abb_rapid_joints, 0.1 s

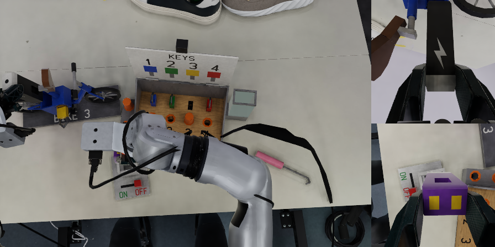R joints -110 -26 68 13 65 72 41, 268 80 164, 2 42 -91, 100 -4 1, 38. L joints -76 77 -43 40 87 -65 0, 396 304 183, 72 -11 -69, -11 96 -26, 26. Camera 133 -46 835, 27 -1 -96, -3 -100 0
T_ROB_R: MoveAbsJ [-110.0,-26.1,67.6,13.2,65.2,71.9,40.5], vmax, fine, tool0;
T_ROB_R: g_MoveTo 38.0;
T_ROB_L: MoveAbsJ [-76.1,76.7,-43.0,40.0,86.7,-64.8,-0.3], vmax, fine, tool0;
T_ROB_L: g_MoveTo 25.9;

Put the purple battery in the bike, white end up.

T_ROB_R: MoveAbsJ [-101.5,-34.2,55.0,5.4,75.3,75.1,25.8], vmax, fine, tool0;
T_ROB_R: g_MoveTo 0.0;
T_ROB_L: g_MoveTo 0.0;
